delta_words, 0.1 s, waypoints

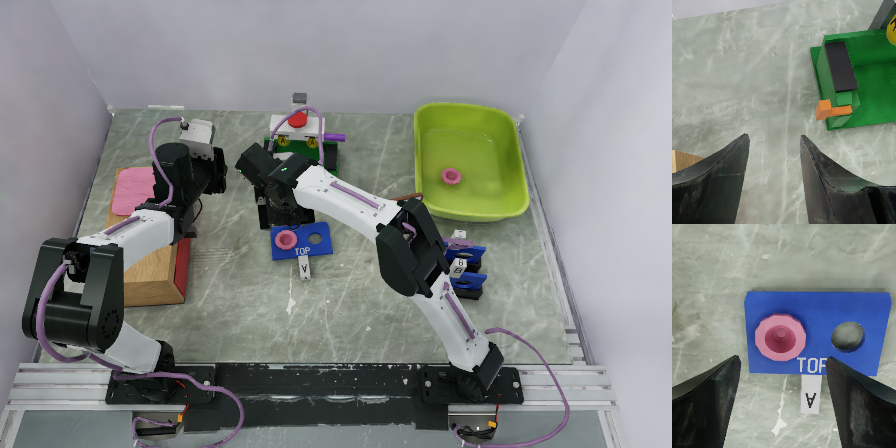R -80 867 513, -8 92 39, 99 2 16, 66. L -237 797 614, 17 35 92, 98 0 -18, 41. Camera 946, 3 86 51, 100 -4 0

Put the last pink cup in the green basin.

R down 6 near 2 tipaway 1 cw 1 tipright 1 open 1 L right 1 tipnear 1 close 1
